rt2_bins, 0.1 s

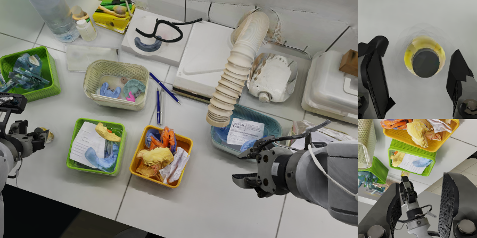R 317 -51 243, 7 47 -88, -95 -25 -21, 29. L 296 443 66, 50 7 -86, 15 -99 0, 42. Camera 210 48 891, 25 7 -97, 26 -97 0

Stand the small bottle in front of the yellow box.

0 128 128 128 128 128 128 191 128 128 127 128 128 128 171
